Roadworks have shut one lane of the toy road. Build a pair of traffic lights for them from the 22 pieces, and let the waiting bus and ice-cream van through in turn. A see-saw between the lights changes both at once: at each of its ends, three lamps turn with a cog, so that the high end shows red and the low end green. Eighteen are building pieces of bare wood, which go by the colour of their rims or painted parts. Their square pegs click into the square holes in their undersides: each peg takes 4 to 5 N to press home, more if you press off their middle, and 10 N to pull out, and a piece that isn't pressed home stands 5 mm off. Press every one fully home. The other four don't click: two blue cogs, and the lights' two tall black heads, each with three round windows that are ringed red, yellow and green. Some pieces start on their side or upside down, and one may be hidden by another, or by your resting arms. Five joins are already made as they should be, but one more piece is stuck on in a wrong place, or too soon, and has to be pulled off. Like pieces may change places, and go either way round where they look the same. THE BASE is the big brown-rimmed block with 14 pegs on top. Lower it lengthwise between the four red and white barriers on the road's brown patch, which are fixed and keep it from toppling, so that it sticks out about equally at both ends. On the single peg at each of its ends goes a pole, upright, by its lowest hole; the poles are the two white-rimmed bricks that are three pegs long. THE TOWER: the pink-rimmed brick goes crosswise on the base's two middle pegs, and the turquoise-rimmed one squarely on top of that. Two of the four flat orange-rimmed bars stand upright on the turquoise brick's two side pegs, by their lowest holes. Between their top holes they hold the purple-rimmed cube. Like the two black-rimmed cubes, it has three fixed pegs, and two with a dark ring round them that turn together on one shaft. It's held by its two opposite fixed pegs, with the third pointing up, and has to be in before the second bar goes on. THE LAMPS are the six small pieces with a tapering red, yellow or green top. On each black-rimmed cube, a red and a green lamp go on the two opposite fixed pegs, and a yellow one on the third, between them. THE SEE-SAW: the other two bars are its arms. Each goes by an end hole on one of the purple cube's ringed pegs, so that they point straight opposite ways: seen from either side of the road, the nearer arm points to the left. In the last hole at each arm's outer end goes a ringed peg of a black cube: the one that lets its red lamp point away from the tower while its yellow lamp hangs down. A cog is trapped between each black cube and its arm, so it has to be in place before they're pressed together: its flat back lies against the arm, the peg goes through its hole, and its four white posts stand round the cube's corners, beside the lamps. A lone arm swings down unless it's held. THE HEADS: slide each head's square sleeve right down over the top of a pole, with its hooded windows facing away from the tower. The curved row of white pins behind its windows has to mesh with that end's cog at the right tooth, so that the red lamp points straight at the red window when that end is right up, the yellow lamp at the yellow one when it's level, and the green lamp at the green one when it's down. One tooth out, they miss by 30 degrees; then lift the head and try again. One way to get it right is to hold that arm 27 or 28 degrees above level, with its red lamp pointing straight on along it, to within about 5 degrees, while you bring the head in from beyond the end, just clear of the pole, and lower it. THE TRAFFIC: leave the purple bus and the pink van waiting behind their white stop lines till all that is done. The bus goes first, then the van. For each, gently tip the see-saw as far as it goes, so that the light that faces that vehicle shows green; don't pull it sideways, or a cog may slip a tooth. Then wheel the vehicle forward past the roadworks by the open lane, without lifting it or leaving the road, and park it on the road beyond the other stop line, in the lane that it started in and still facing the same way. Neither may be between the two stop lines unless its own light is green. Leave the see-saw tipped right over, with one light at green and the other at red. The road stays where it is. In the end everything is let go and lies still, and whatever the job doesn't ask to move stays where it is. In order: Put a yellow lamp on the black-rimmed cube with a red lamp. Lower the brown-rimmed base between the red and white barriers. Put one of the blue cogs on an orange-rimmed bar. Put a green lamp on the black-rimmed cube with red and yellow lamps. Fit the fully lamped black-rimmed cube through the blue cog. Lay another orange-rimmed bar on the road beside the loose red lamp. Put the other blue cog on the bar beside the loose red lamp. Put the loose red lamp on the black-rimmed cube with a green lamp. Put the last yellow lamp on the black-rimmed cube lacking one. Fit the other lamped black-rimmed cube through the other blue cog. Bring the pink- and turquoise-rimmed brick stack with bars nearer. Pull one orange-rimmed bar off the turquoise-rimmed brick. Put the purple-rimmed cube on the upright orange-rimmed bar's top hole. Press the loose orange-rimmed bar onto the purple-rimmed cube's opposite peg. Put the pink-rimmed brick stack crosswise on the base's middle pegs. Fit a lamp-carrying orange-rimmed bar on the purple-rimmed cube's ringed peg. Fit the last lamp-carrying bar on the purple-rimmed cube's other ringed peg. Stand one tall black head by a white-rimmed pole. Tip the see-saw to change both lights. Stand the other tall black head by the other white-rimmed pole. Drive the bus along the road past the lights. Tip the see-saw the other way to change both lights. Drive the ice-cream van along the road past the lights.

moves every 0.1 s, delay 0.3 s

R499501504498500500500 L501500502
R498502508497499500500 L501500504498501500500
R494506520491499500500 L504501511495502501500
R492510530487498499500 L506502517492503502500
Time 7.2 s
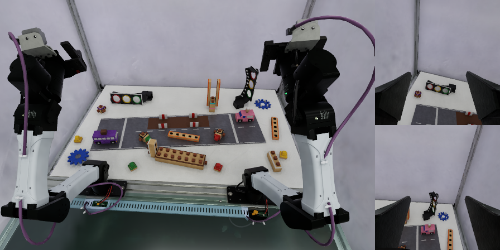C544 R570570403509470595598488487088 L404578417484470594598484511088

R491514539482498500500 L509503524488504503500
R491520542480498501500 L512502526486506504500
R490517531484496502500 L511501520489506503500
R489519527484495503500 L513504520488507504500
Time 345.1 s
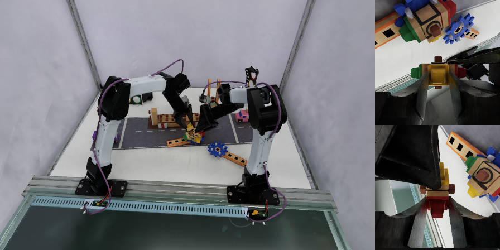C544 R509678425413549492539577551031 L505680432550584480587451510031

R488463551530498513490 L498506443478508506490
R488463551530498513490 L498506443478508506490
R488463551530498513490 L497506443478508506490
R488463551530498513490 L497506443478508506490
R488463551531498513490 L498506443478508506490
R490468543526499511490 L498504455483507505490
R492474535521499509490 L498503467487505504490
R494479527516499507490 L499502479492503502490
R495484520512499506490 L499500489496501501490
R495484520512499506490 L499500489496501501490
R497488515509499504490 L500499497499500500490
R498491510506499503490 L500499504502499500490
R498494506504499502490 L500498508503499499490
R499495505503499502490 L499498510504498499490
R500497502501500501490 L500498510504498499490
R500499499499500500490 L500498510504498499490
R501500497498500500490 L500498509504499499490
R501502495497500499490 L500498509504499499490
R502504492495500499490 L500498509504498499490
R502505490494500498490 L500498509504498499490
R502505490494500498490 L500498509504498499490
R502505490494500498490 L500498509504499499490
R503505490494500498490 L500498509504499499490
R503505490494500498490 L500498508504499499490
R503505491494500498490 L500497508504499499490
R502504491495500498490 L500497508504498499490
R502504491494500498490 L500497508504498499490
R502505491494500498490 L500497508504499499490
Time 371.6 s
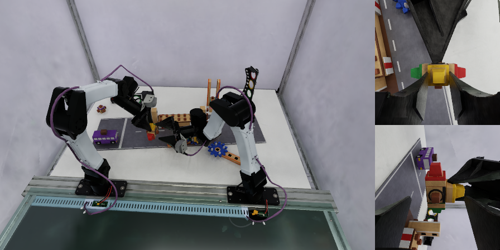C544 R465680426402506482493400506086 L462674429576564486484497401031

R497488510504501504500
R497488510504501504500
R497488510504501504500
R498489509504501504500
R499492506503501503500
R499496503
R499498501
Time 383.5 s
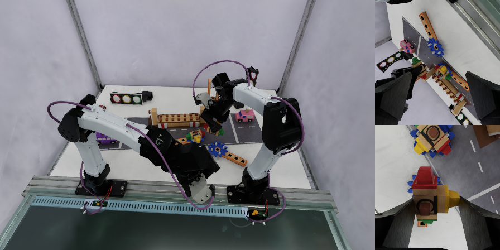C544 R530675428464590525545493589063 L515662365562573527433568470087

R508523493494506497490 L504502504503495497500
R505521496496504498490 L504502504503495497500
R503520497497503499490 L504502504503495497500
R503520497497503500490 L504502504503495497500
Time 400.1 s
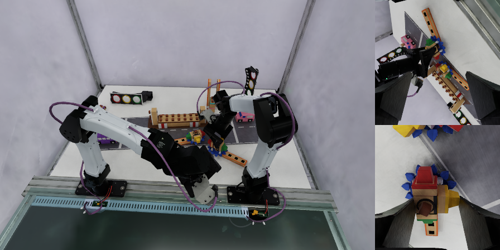C544 R536696423472595513556505582064 L516662366563570532437571469087

R501494504
R501494504
R501494504
R501494504
R501494504
R501494504
R501494504
R501494503
R500496503
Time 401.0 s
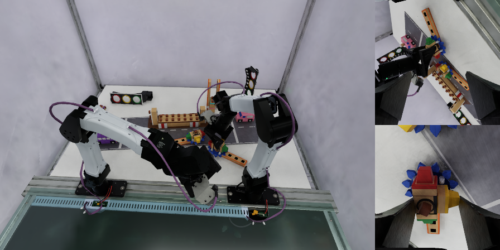C544 R537696422473596511556506582064 L516662366563570532437571469087

R500497501
R500498501
R500498501
R500498502
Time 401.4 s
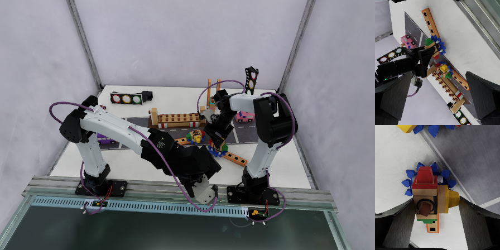C544 R537696422473595512557506582064 L516662366563570532437571469087

R500498501
R500498502
R500498502
R500498502
R500498501
R500498502
R500498502
R500498501
R500498501
R500498501
R500498501
R500498501
R500498501501497500490
R499498501502494500490
R499498501502492500490
R498499500502490500490
R498499500501489501490
R497499500501489501490
R496499499501489502490
R495500498500489502490
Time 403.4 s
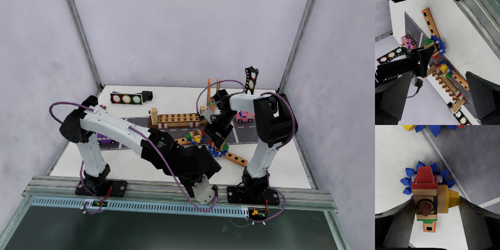C544 R537695423473596512552504586064 L516662366563570532437571469087

R495501497500488502490
R494501497499488502490
R494502497499488502490
R493502497499488502490
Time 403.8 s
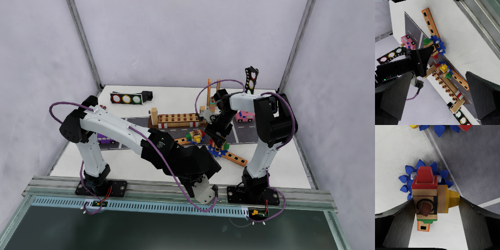C544 R537695423472595511544502590064 L516662366563570532437571469087

R494503496499488503490
R494503496499488503490
R494503496499488503490
R493503496498488502490
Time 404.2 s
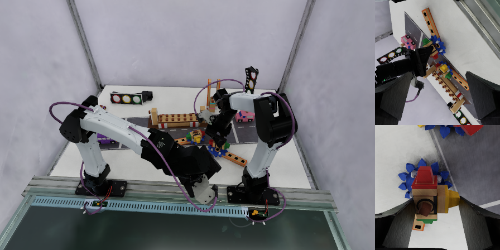C544 R537694423471595510536501593064 L516662366563570532437571469087

R493503496498488502490
R493503496498488502490
R494503495498488503490
R494503495498488503490
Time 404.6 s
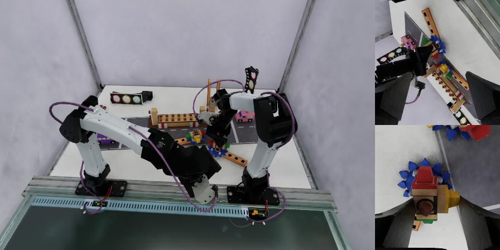C544 R537695424470595508526500597064 L516662366563570532437571469087

R493503495498488503490
R493503495498488503490
R493503495498491502490
R494503495498494502490
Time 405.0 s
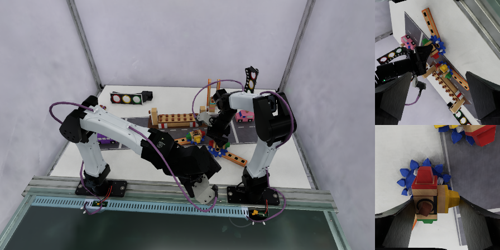C544 R536695424469595506517499599064 L516662366563570532437571469087

R494503495498496502490
R495503495497497502490
R495503495497498502490
R495503495497498502490
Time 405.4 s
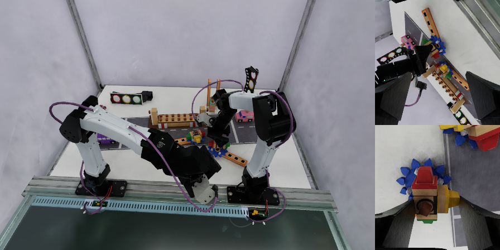C544 R536695424469595504510499600064 L516662366563570532437571469087

R495503495497498502490
R495503495497498502490
R495503495497498502490
R495503495497499502490
R495503495497499502490
R495503495497499502490
R495503496497499502490
R496503496497499502490
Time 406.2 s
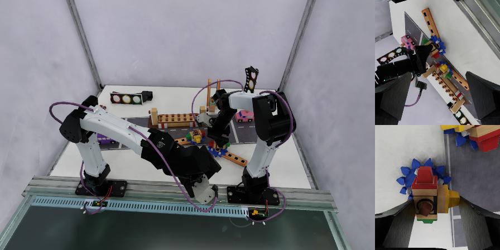C544 R536695424468595504508499600064 L516662366563570532437571469087

R496502496498499502490
R496502496
R496502496
R496502496
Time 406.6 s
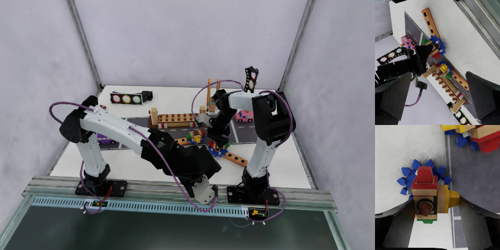C544 R536695423468595503508499600064 L516662366563570532437571469087

R496502496
R496502496
R497502496
R498502497
R499502497
R499502497
R500502498
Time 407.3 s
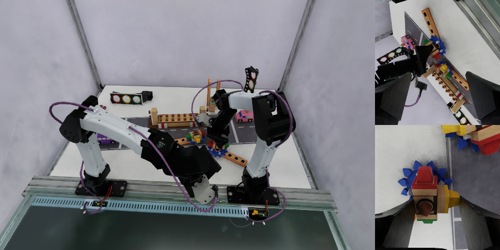C544 R535695423467594503508500600064 L516662366563570532437571469087

R500502498
R500502498499502499490
R501502498499505499490
R501502498499508499490
R501501498499510500490
R502501498499511500490
R502501499500511499490
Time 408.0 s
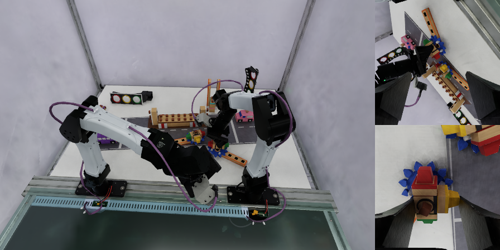C544 R535695423466594503509500600064 L516662366563570532437571469087

R503501499500512499490
R503501499501512499490
R504501498501513499490
R505501498501513498490
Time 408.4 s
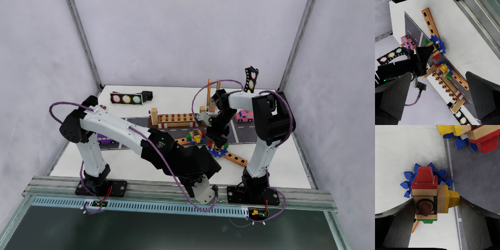C544 R534695423466594503516502599064 L516662366563570532437571469087

R506501498501513498490
R506502499501513498490
R507502499501513497490
R507502500501513497490
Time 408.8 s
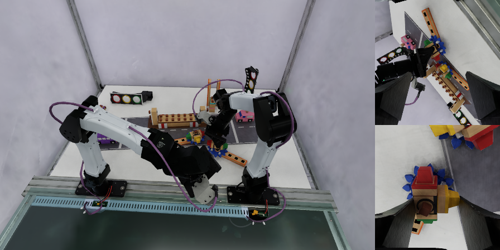C544 R534694423465593506525503597064 L516662366563570532437571469087

R507502500502513497490
R507502500502513497490
R507502500502513497490
R507501501502513497490
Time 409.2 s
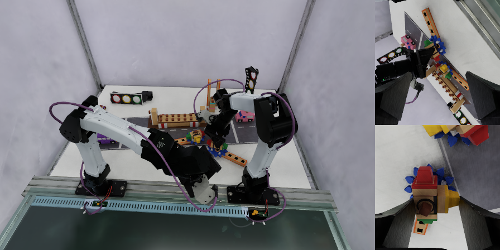C544 R534694422466594508534504594064 L516662366563570532437571469087

R507502501502511497490
R506503500502508497490
R506503500502506497490
R506503500502504497490
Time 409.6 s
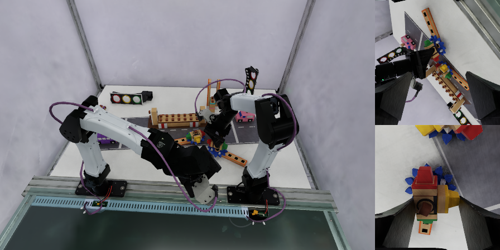C544 R535694422467594511542505590064 L516662366563570532437571469087

R506503500502504497490
R506503500502503497490
R506503500502503497490
R506503501503503497490
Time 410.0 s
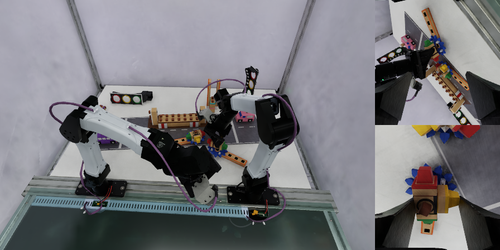C544 R535694422467594512545505589064 L516662366563570532437571469087

R506502501503503497490
R506503500502503497490
R505502500502503497490
R505502500502503497490
R505502500502503497490
R506502500502503497490
R506502500502503497490
R505502500502503498490
R504502500502502498490
R504503500502502498490
R504502501502502498490
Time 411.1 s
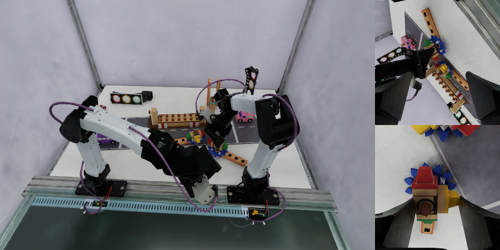C544 R535694422468594512546504589064 L516662366563570532437571469087

R503502501502502498490
R503502501502502498490
R503502501502502499490
R503502501
R503502500
R503502500
R503502500500501499490
R503503500498501500490
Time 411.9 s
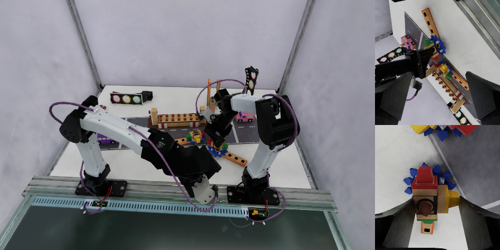C544 R536694422468594513547504588064 L516662366563570532437571469087

R503505500
R502507500497501499490
R502507500497501499490
R502506500497501499490
R501503501
R501501501
hold
R501501501
